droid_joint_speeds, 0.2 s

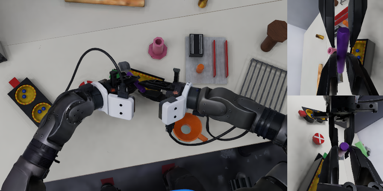R joints -57 -68 62 -16 25 -9 10, 311 -10 173, 45 86 -24, 68 -15 72, 13. L joints -58 53 -46 1 -11 -9 -40, 335 5 153, 32 -83 -46, -67 15 -72, 13. Camera 77 36 958, 26 -5 -96, -20 -98 0

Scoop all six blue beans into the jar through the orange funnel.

[0.00, 0.00, 0.00, 0.00, 0.00, 0.00, 0.00, 1.00, 0.00, 0.01, 0.00, -0.02, 0.00, 0.02, 0.01, 1.00]
